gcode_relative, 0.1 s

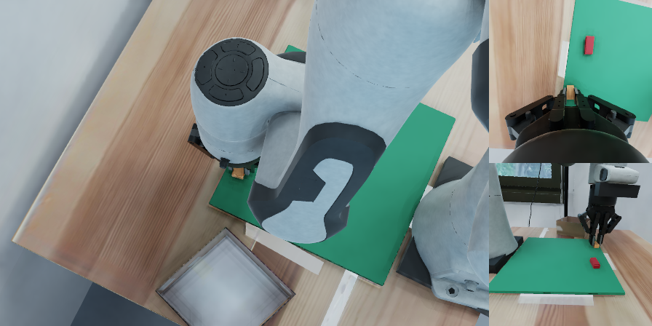R 306 47 35, -2 -1 -100, -99 -15 2, 14. Camera 181 292 1077, 11 -23 -97, -90 -44 0

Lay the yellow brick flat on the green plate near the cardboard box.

G91 G1 X0.1 Y-0.3 Z-0.4 A0.0 B0.0 C-0.2 S3.7
